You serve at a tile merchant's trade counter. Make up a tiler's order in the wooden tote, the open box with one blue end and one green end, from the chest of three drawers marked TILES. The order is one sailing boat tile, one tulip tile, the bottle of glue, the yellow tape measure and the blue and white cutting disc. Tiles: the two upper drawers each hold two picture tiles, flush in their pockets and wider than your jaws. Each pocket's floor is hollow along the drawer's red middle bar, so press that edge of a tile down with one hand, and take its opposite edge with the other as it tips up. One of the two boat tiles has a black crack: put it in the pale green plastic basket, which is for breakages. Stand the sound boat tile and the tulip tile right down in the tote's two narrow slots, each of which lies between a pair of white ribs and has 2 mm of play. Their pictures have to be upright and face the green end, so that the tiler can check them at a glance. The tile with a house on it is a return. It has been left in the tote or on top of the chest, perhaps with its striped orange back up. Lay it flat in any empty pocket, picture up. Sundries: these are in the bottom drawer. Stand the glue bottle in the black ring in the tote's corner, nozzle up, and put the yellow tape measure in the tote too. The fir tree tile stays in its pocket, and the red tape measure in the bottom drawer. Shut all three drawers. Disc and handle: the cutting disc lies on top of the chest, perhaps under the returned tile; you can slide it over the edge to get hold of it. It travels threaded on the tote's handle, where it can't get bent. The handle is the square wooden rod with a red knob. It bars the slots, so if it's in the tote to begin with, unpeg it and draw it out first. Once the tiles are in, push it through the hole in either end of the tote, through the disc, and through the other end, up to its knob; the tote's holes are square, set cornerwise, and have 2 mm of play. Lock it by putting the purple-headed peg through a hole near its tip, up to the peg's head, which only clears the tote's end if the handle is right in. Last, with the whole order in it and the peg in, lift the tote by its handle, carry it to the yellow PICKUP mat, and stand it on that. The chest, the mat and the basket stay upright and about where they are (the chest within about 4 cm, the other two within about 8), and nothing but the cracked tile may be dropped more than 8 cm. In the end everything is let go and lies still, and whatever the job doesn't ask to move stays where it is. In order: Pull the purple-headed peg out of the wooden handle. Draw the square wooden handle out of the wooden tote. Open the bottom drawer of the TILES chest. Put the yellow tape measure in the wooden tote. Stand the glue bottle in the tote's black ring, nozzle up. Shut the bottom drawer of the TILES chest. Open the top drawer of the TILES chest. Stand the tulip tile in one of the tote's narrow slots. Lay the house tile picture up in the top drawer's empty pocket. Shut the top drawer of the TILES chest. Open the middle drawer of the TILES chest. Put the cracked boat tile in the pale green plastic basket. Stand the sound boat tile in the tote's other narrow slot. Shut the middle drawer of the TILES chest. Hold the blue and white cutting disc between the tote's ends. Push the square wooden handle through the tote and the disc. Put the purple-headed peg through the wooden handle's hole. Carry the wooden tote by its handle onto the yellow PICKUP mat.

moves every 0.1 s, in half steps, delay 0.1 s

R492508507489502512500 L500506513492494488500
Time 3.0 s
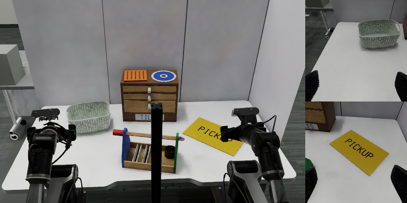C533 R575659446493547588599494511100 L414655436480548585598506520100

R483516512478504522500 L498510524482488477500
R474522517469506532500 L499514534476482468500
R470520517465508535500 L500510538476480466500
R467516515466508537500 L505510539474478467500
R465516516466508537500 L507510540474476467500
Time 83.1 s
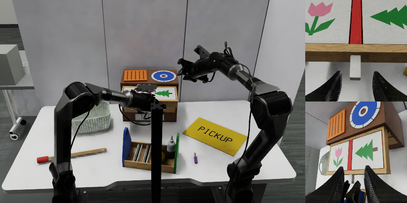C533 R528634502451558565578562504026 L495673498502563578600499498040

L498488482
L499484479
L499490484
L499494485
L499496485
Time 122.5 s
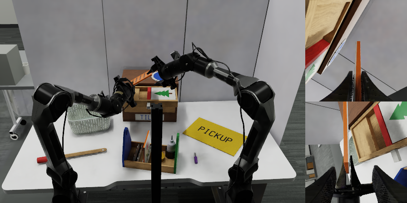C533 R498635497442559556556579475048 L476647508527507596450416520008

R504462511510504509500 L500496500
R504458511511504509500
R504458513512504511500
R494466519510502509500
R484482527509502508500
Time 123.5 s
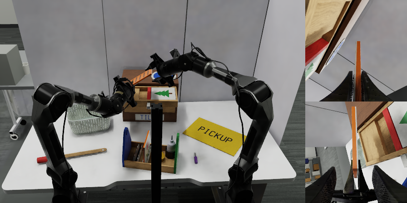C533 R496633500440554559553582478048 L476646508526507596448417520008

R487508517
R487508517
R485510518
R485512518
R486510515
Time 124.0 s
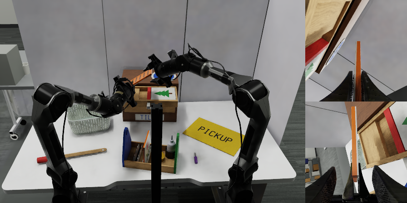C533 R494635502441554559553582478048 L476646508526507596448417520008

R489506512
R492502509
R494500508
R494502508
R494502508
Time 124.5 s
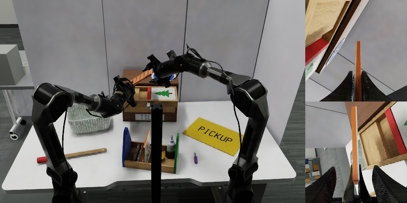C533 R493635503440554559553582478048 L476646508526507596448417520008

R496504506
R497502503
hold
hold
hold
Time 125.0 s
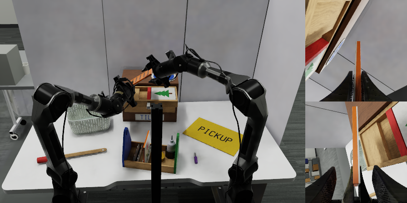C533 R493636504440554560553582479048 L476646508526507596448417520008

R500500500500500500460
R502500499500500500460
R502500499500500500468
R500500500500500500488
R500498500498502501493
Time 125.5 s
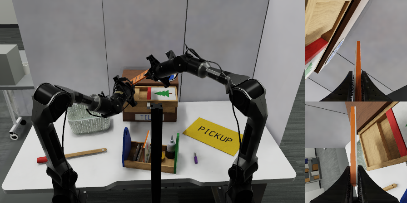C533 R493636504440554559553582479008 L476646508526506596447417519008

R500498500498502501493
R500500500499502503493
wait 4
L502502499499502503523
L502502499499502503523
L502502499498502501516
R500496500503496497493
R500496500505496496493
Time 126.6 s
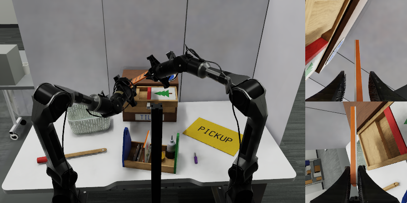C533 R493636504441554559551582475008 L476646508527506596449416520029

R500496500503496497493
hold
L492498477
L486498454
L481502437
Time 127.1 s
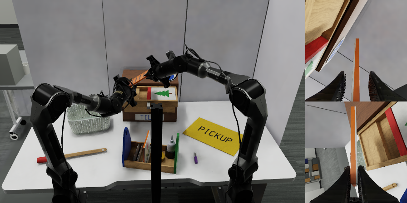C533 R493636504440554559553582478008 L476645506528506596448417520029

L477506432
R522486484508498504493 L480506454
R542472467513494506493 L486506477
R545466464515494508493 L491506492
R543454454520492510493 L493506498
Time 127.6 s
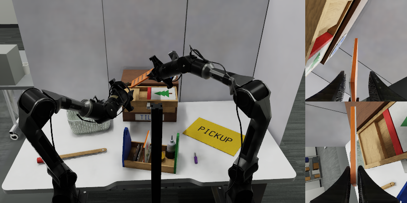C533 R496635502439552559553583481008 L474644497528506596448417521029

R542452444523492513493 L493508498
R536460445521492512493 L495506497
R535462442521492512493 L506486498494506506500
R537462435521492512493 L516466499487516513500
R534466440518492511493 L522458501486520515500
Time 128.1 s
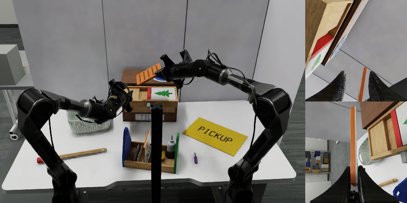C533 R504627491432540561547588495008 L473643496529508595450416522029

R521476461547480478493 L523454499485528518519
R509486482575470447493 L523452494484536520519
R504496494596462423493 L521452493486544522509
R503498497604460414493 L518452490488548521500
R503496497605458412493 L511458490491548518500
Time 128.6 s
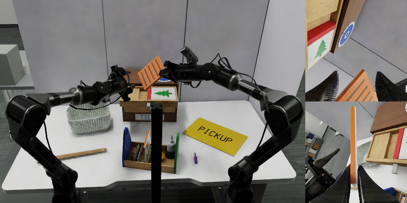C533 R507624485428533561565565540008 L477633496546522586467414539047

R504496499607458411493 L509460489496552518500
R504496499607458411493 L513462487499554509500
R503494497606460413493 L516466486502554506500
R503496497606460413493 L522484484503554503500
R504494499606460413493 L523492482504554499500
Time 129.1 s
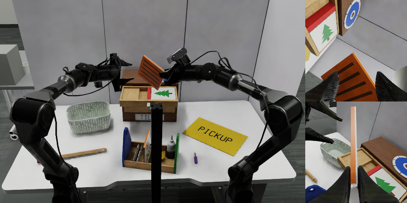C533 R507623485428533561556475579008 L477625495569528567489413548047

R504496499607458411493 L521498476506554494500
R504496499605460412493 L519500475508554491500
R503496497569474443493 L514498480506538492500
R503496497535486473493 L509496489503522495500
R503494497513496494493 L504494494501510496500
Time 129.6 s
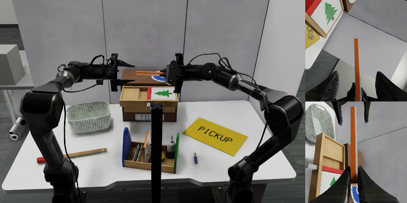C533 R507623485428532561503413549008 L480625492586524545501411546047

R503494497 L503496497499506498500
R503496497 L502496499
R503496497
R503496497 L513500506
L525506511
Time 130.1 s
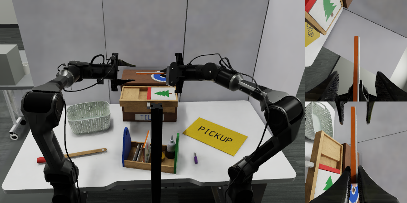C533 R507622485428531562500411545008 L480625491588523542502411545047

L520504510
L521504512
L520502514
L522504514
L515502512
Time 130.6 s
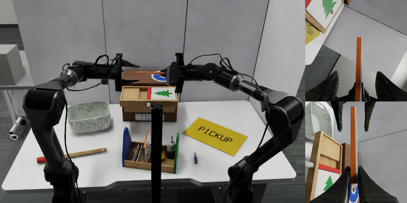C533 R508622485428531562501411545008 L485626493589523540502411546047

L512502511
L514502510
L517502511
L517502513
L514500510
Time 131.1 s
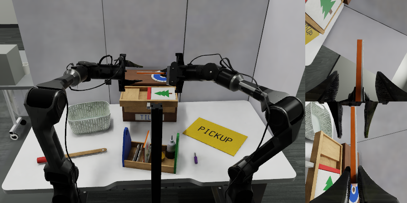C533 R508622485428531562501411546008 L488627494589523540502411546047

L507500508
L504500505
L502500506
L502498506
L501498504
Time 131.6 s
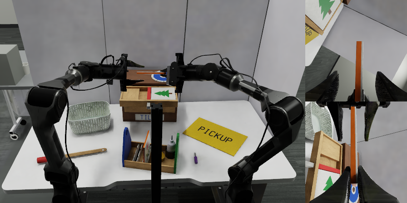C533 R508622485428531562501411546008 L489627495589523540502411546047

hold
hold
hold
hold
L499496498502498499500
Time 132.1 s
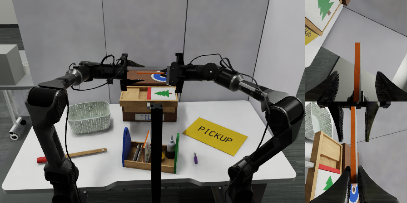C533 R508622485428531562501411546008 L489627495588523541502411546047

L497492497
L497494497
L496494495
L496494495
L498494494
L496494495503498501460
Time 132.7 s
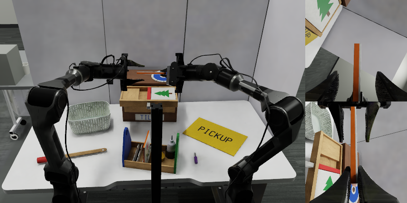C533 R508622485428531562501411546008 L489627496588523542502411545047

L496494495503498501460
L498496494502498499467
L499502496500500500486
R498504501 L499502498500500500493
R498504501 L499502498500500500493
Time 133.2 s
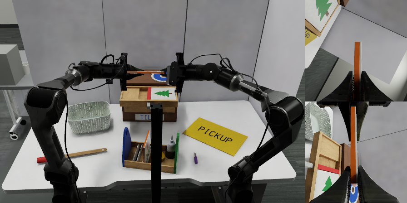C533 R508622485428530562502411545008 L489626495588522543501411545008

R500504500 L500500500500500500493
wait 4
R500502500499500498523
R500502500499500498523
R500502500499500498516
hold
hold
hold
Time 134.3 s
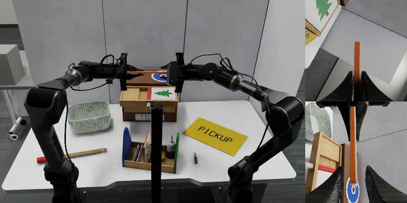C533 R508622485428530562502411546029 L489626495587522543501410544008

hold
R516496484
R532490470
R545484459
R552486455
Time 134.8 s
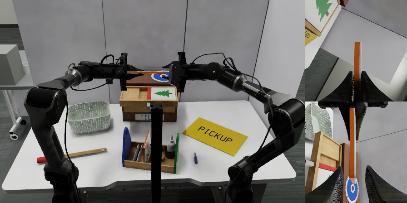C533 R510620482427530562502411545029 L489626495587522543501410544008

R536496469 L487516523506502513493
R518504485 L476530548514504523493
R507508496 L475532551516504522493
R504510499 L471538552517506526493
R502510499 L470538555518508528493
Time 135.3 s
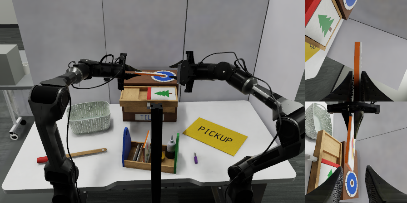C533 R516617478427530562502411545029 L485630502585528545510408539008

R502508499 L474532547517508524493
R484518520490502495500 L469534546515508525493
R465526541482502491500 L467536545515508526493
R454530551478504491500 L467534545517508526493
R445538557477504489500 L465536546517508524493
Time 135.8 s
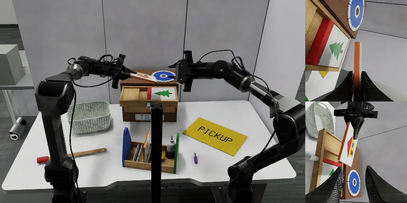C533 R514619481429534562501413549029 L479637513581538545528408528008

R441546558475504487500 L465536546515510525493
R444538553479504488500 L466536543514510523493
R441540552479504488500 L473538532511508520493
R441542550480506490500 L479540524509506514493
R446542546482506491500 L483536518508506512493
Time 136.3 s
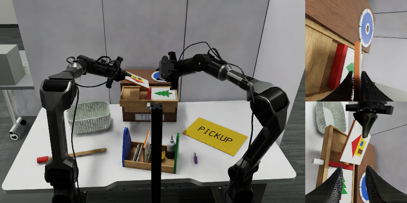C533 R503629493435550557495423563029 L473645522577545545542411518008

R462530530487504494500 L487526513505504509493
R466526524489504493500 L492512507
R469520521492502494500 L494504502
R469522521492504494500
R472522518494502496500
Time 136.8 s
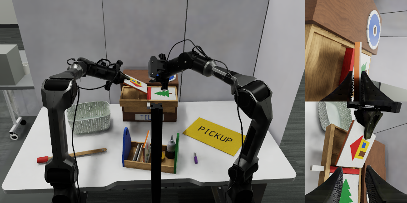C533 R496635499440559554494429570029 L471649523576548544546413515008

R475518515494502496500
R479514511
R480510509495502497500
R480510509
R480512509495502497500
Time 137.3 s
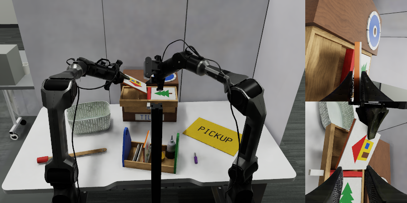C533 R492638502442562553494432573029 L471649523576548545547413514008

R484510508
R487508504
R491504503
R492502501
R492502501
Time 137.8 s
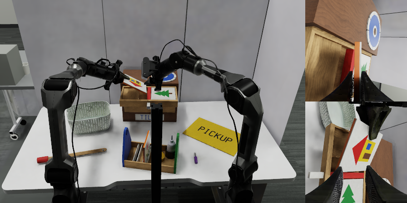C533 R491639503443564552494434575029 L471649523576548545547413514008

R492502501
R494502500
R496500499
hold
hold
hold
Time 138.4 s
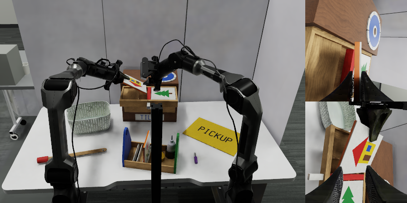C533 R490640503443564552494433574029 L471649523576548545547413514008

hold
L501504502
L500508506502500499493
L499512509
L499514509504498499493
L500508506
L501504504
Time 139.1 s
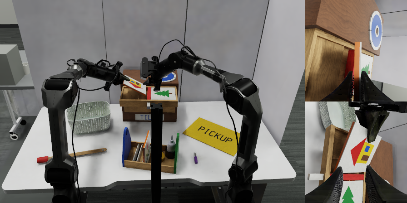C533 R490640503443564552494434574029 L471651524576548544548413512008

L499512504
L499522504
L499528504
L501528504
L499524503
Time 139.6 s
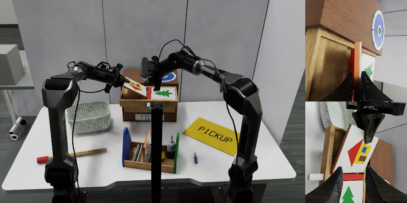C533 R490640503443564552494434574029 L471654524576547544548413512008

L499520503
L499512503
L501508502
L501508502
L499508503
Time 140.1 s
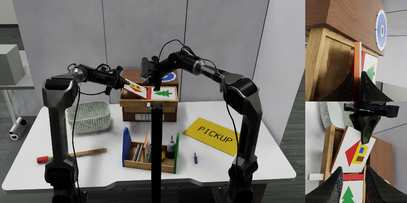C533 R490640503443564552494434574029 L471656524576547545547413511008

L498506507
L499506511
L498506513
L499504515
L498504513
L499500509
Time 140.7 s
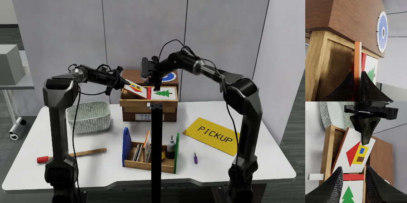C533 R490640503443564552494434574029 L471657525576547545546412512008

L499502504508502499493
L499510503514506497493
L498516501518508496493
L498518501517508494493
L497514503511504496493
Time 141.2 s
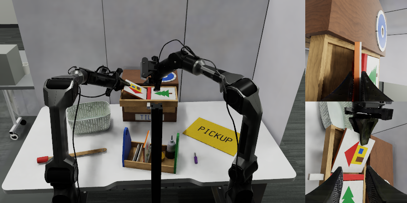C533 R490640503443564552494434574029 L471659526578543545547412504008

L499512503508502493493
L498514501506502492493
L501516502503500490493
L503516501501500489493
L503512501499500492493
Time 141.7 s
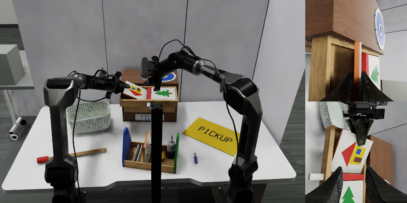C533 R490640503443564552494434574029 L471661526581537546543410497008

L500510500
L500508500
L500506500
L500506500
L500506500
L500506500
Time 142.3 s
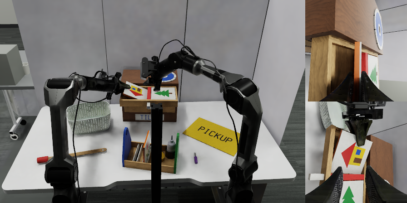C533 R490640503443564552494434574029 L471662526582535545541409497008

L500506500
L500506500
L500506500
L500504500
L500504500
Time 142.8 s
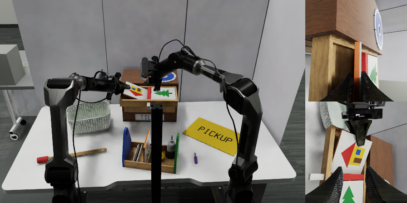C533 R490640503443564552494434574029 L471662526582534546540408497008

L498504501500498500514
L498504501500498500510
L498504501500500500506
L499496498
L501494497
L501494497
L501494497
L501494497
L491492499
L480490498
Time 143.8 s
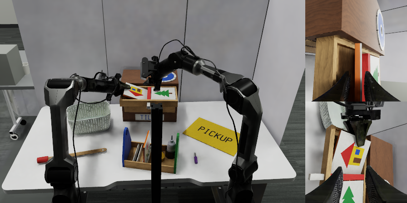C533 R490640503443564552494434574029 L471663526582535546540409497017

L470488500
L468486500
L468486500
L470486498
L480490496
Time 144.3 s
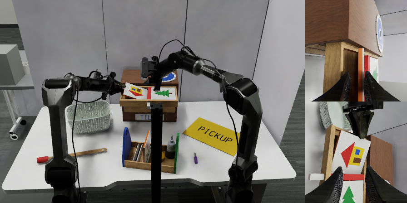C533 R490640503443564552494434574029 L465661527582534546539408498017

L490494497
L501476497
L506458498
L518454496501502502483
L532458494503502503483
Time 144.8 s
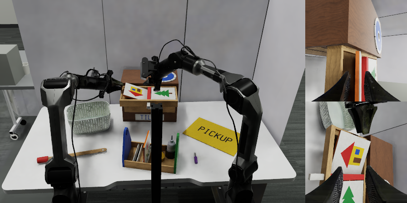C533 R490640503443564552494434574029 L462659527582534547539408499011

L540480495503502503495
L542500499
L526520502
L515534501
L507542502
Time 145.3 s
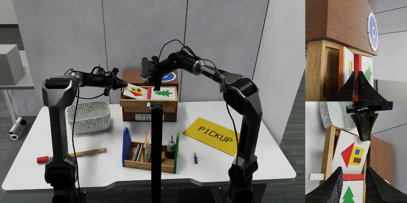C533 R490640503443564552494434574029 L469657526582535545540408497000

L503546503
L503542503
L503552503
L503552501495500504500
L502550499493500504500
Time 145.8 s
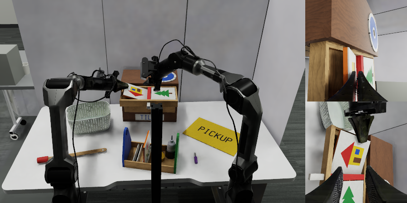C533 R490640503443564552494434574029 L469659527583531547538408494000

L491522492491500505500
L482480485496500506500
L475446481
L470426479
L480442484
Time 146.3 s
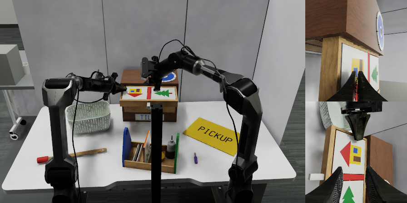C533 R490640503443564552494434574029 L467660525582535546540408499000

L490466491
L498486494
L501492496
L503492495
L503492495
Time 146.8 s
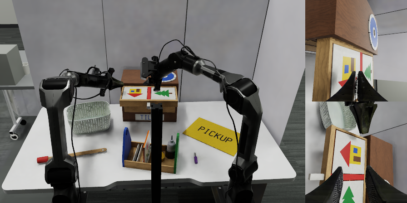C533 R490640503443564552494434574029 L464656524581535546540408499000

L501492497
L501494497
L502496499
hold
hold
